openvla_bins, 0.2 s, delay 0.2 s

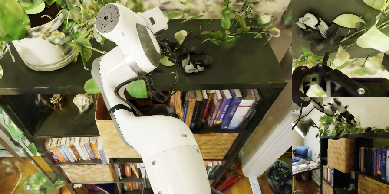R 48 -183 867, 40 -2 92, -86 -35 37, 88. Camera 1076, 0 -60 -80

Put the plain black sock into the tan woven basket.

129 122 132 133 134 139 255
